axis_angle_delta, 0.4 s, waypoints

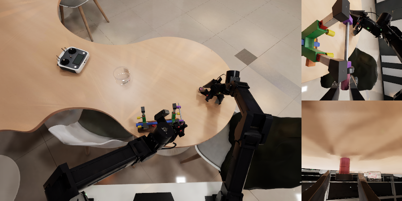R 568 -306 35, 45 55 -70, -78 63 1, 42. L 294 -132 170, 51 -70 -50, 5 -56 83, 14. Camera 48 6 877, 48 -1 -88, -3 -100 -1

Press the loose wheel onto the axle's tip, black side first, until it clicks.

right position: 0.5 0.6 -0.6; rotation: -0.11 -0.74 -0.66 0.7; gripper: 4.4
left position: 0.0 0.0 0.0; gripper: 0.0
